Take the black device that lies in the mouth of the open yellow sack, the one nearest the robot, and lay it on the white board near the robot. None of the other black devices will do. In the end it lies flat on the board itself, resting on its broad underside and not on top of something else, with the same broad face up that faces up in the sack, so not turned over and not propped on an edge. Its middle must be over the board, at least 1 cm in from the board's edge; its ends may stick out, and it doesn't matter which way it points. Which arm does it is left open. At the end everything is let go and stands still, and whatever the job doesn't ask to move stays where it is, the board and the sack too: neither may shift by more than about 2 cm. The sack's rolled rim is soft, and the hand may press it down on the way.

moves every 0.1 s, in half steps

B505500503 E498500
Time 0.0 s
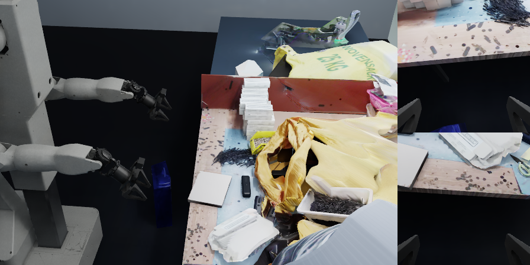C535 R449790567578561485491486401089e299761591 L462792712579561498488512401089e310761719 E500544

R502496498 L497504506 B510500505
R502496498 L499502506 B515500506
R502496498 L498502504 B519500507
B520500507
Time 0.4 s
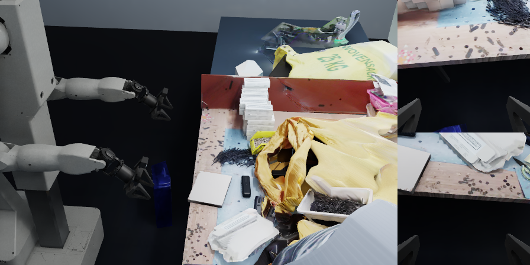C535 R452790569578561485492486401089e302761591 L464792714579561499489512401089e312761719 E500544

B520500507
B520500506
B520500506
B520500507
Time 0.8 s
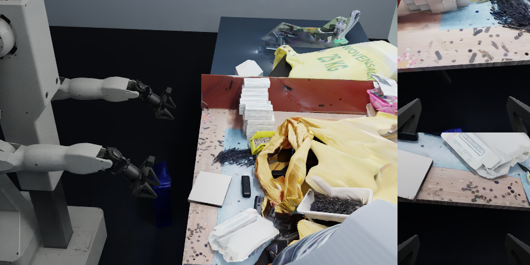C535 R459790570578561487494486401089e309761590 L468792715579561500491512401089e317761718 E500544

B520500507
B520501507
B520501507
B520501506
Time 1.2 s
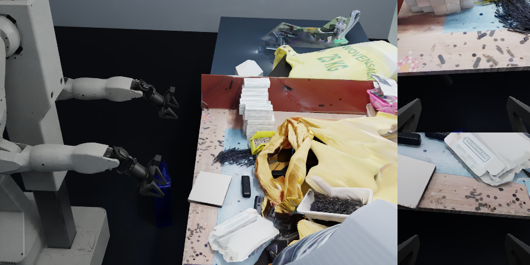C535 R465790572578561488495486401089e314761590 L472792717579561502492512401089e321761718 E500544

B520501506
B520501507
B520501507
B520501507
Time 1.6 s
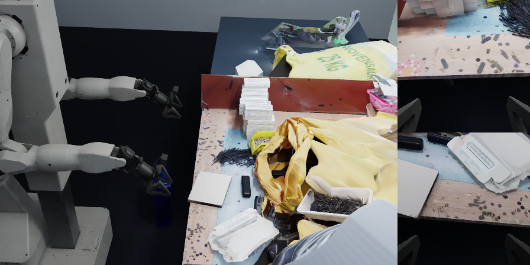C535 R471790574579561489497486401089e320761589 L476792719579561503494512401089e325761717 E500544

B520502507
B520502507
B520502507
B520502506
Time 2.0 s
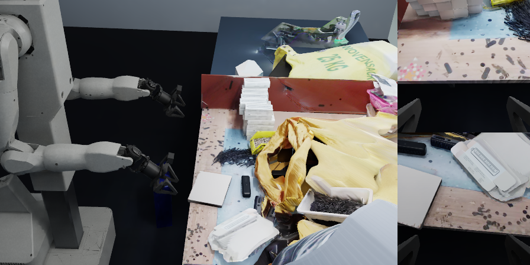C535 R477790576579561490498486401089e326761589 L480792721579561504495512401089e329761717 E500544

B520501506
B520501507
B520501507
B520501507
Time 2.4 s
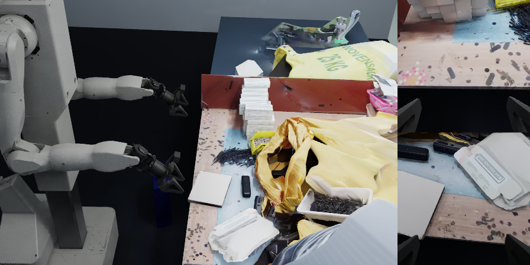C535 R482790577579561491499486401089e331761589 L484792723579561505496512401089e332761717 E500544

B520502507
B520502506
B520502506
B520502507
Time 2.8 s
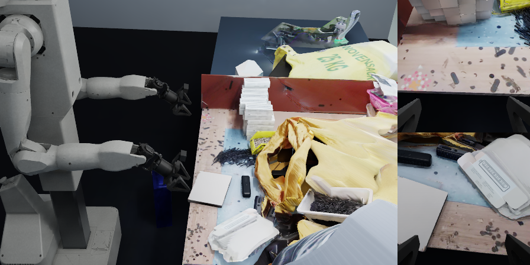C535 R489790580579561492501486401089e338761589 L488792725579561506498512401089e337761717 E500544

B520501507
B520501507
B521501507
B521501507
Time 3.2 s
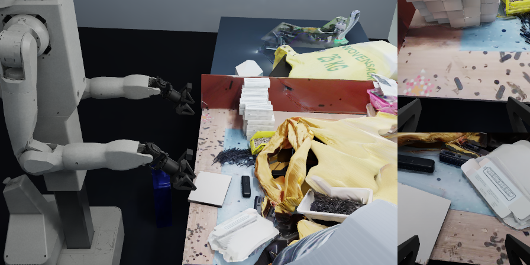C535 R495790582579561493502486401089e344761589 L492792727579561507499512401089e341761717 E500544

B521502506
B520502506
B520502507
B520501507
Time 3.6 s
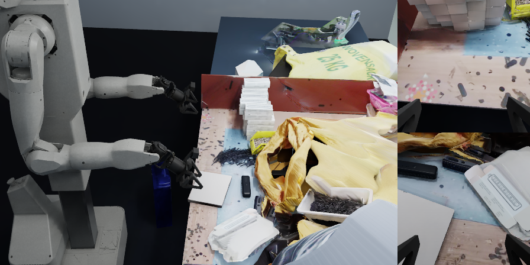C535 R500790584579561494503486401089e349761589 L496792729579561508501512401089e344761717 E500544

B520501507
B520501507
B520501506
B520502506
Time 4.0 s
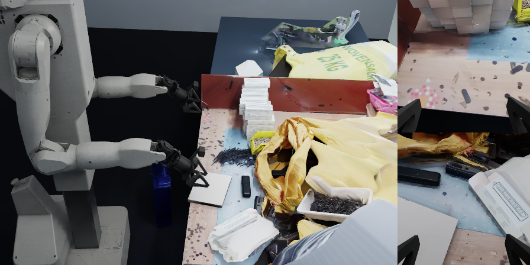C535 R506790586579561495505486401089e355761589 L499792731579561509502512401089e348761717 E500544

B520502507
B520502507
B520501507
B520501507
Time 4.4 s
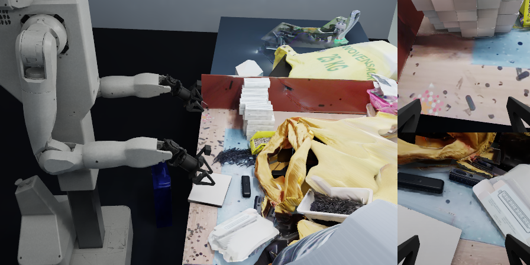C535 R512790589579561496506486401089e360761590 L503792734578561510503512401089e352761718 E500544

B520501506
B521501506
B521502507
B521502507
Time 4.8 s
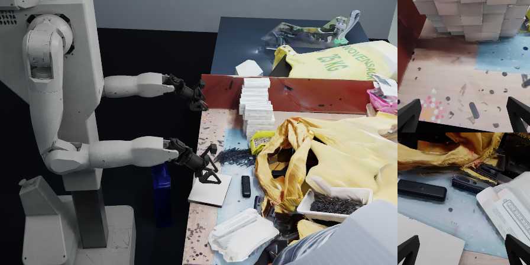C535 R519790591579561498508486401089e367761590 L507792736578561512505512401089e357761718 E500544

B521502507
B520501507
B520501507
B520501507
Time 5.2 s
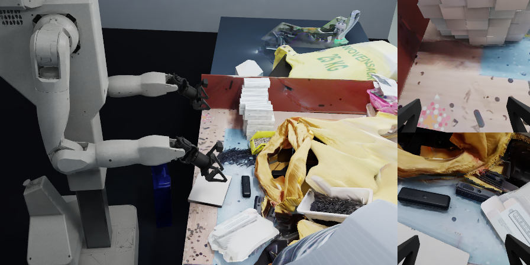C535 R524790594579561499509486401089e373761590 L511792739578561513506512401089e361761718 E500544

B520501506
B520501507
B520501507
B520502507
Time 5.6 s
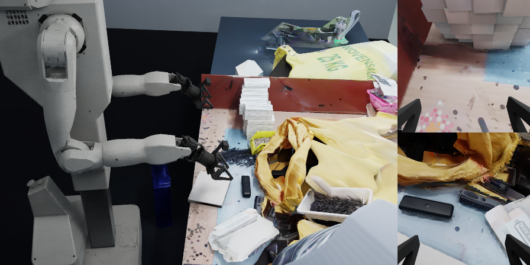C535 R530790597579561500511486402089e379761591 L515792741578561514508512401089e365761718 E500544

B520502507
B520502506
B521501506
B521501507
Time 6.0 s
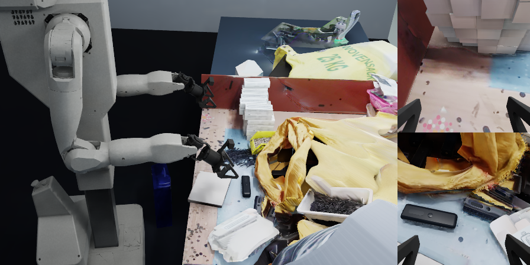C535 R536790600579561501512486402089e384761592 L519792744578561515509512401089e369761719 E500544

B521501507
B521501507
B520501507
B520501506
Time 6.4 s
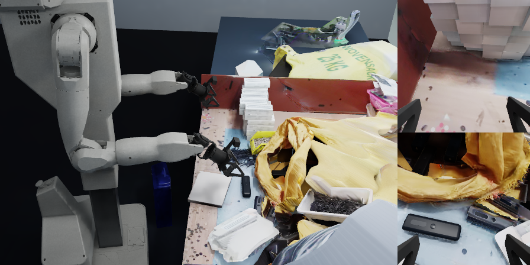C535 R542790602579561502513486402089e390761592 L522792747577561516511512401089e373761719 E500544

B515501504
B510501502
B506501501
hold
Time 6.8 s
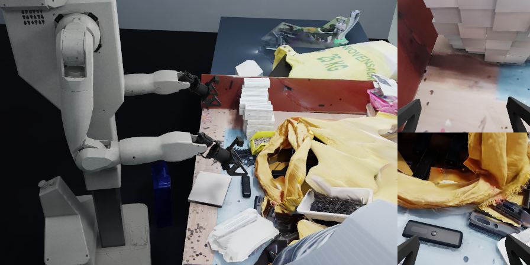C535 R545790604579561503514486402089e393761593 L525792748577561516511512401089e375761720 E500544

hold
hold
hold
R521500521504504502481
R543502542505508505481
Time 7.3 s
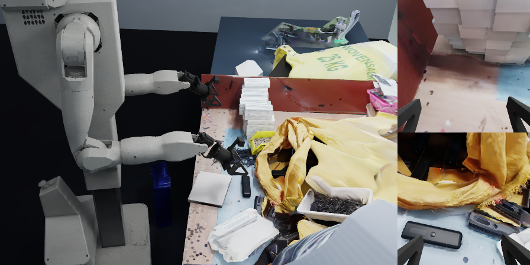C535 R546790604579562501512486402074e396761595 L525792748577561516511512401089e376761720 E500544

R581500575511512506489
R604496598516514504500
R618502604516516504500
R621504607515514506500e629464595
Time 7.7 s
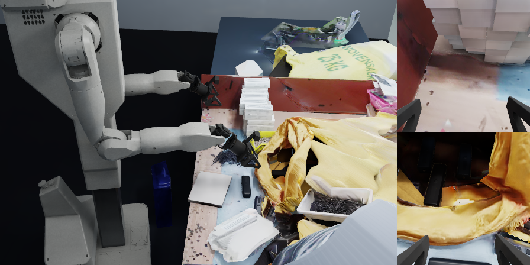C535 R563792619576565499503494400068e413759611 L525792748577561516511512401089e376761720 E500544

R612512597513512506494e622460570
R606514582510510503494e614456555
R581512557506508503494e588462534
R557506542506504501500e562472518
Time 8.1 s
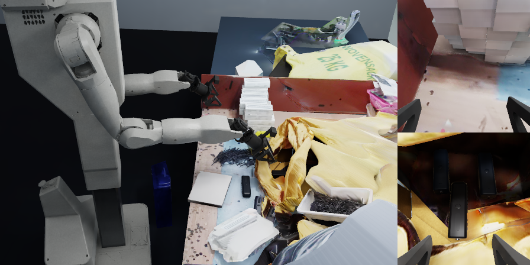C535 R580795632574567498497500400061e431752620 L525792748577561516511512401089e376761720 E500544

R528498518
R508500503
R496508499
R496508499
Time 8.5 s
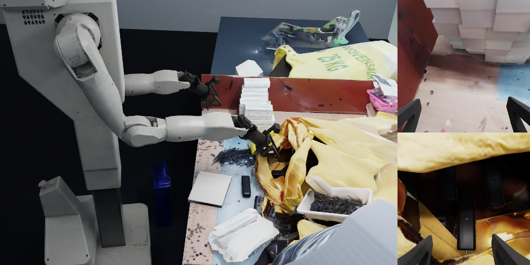C535 R583793635575566499498501400061e435751621 L525792748577561516511512401089e376761720 E500544

R496506499
R496506499
R498504500
hold
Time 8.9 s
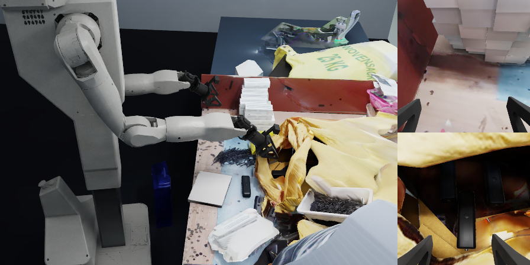C535 R582794635575566499498501400061e435751621 L525792748577561516511512401089e376761720 E500544

hold
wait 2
R523516495498502500500
R544532490498504500500
R554556489
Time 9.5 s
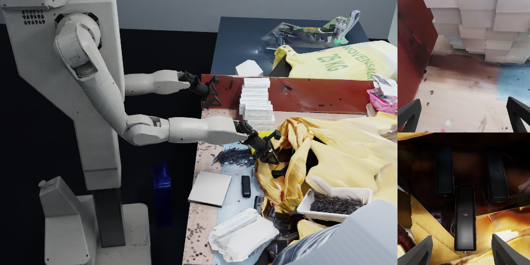C535 R585803634573568497496500400061e439748621 L525792748577561516511512401089e376761720 E500544

R566552490
R549556494500500502500e575458486
R523566495499500508500e562462486
R511558489499500510500
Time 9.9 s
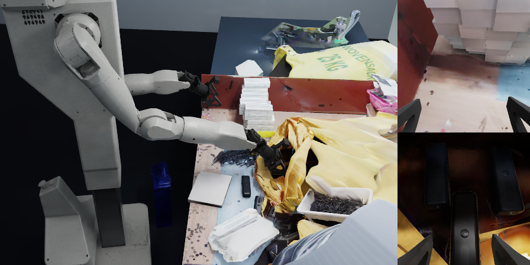C535 R593814633572569497496500400061e452741620 L525792748577561516511512401089e376761720 E500544

R505550493500500512500
R502534500500500512500
R504520501501500508500
R506504503499500504460
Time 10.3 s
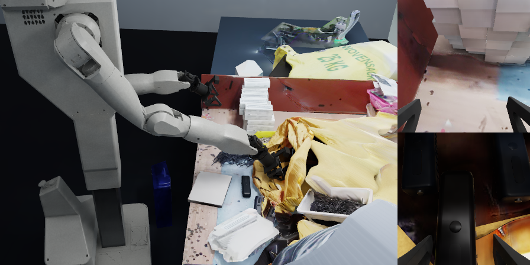C535 R592822632567574496495499400061e458737620 L525792748577561516511512401089e376761720 E500544

R506498503500500500460
R503496504502500500460
R499498504502498500465
R501498504500498500465
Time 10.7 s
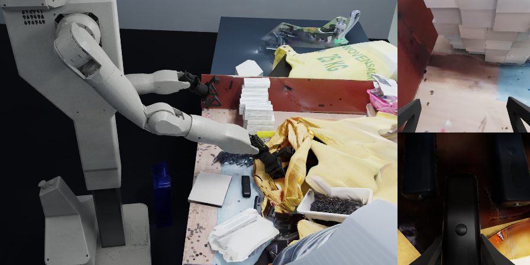C535 R593822632567575496495499400036e459736621 L525792748577561516511512401089e376761720 E500544

R501500504500500500465
R504496503
hold
R497502504
hold
R500492502499498492490
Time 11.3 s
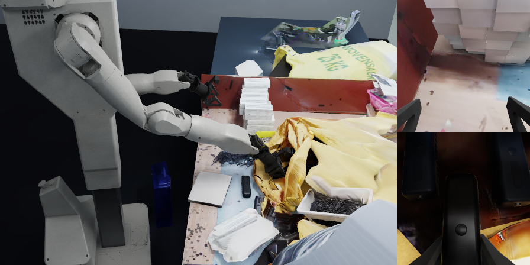C535 R593822632567574496495499400036e459736621 L525792748577561516511512401089e376761720 E500544

R500482502500498482490
R501454496501500474490
R489446489499500476490
R484428484498500484490
